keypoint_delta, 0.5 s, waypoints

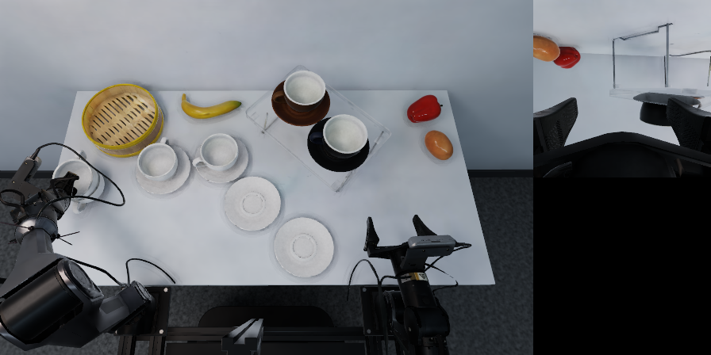R 290 737 186, -2 31 95, -100 4 -4, 99. L -510 771 259, -39 83 41, -47 20 -86, 34. Camera 881, 0 93 37, 100 0 0

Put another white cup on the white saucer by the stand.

R500500500505499500496500500 L486529515498502497502500504
